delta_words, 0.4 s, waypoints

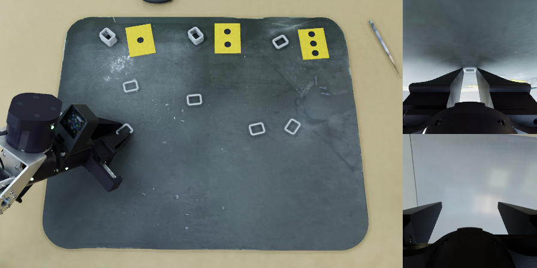R 350 532 244, 18 -2 98, -98 12 18, 88. L -136 692 259, 57 66 50, -66 1 75, 19. Camera 706, -1 94 35, 100 1 0

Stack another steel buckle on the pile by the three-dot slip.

L right 42 up 34 away 30 tipaway 1 cw 3 close 6
